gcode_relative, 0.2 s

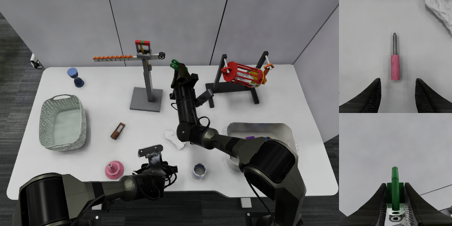R 472 -27 262, 99 10 11, 5 47 -88, 17. L 195 61 63, 41 3 -91, 11 -99 2, 37. Camera -1 11 857, 46 0 -89, -1 -100 0

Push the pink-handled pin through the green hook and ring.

T1 G91 G1 X0.0 Y0.0 Z0.0 A0.0 B0.0 C0.0 S0.0
T2 G91 G1 X0.2 Y0.1 Z-0.6 A0.0 B0.0 C0.0 S38.4
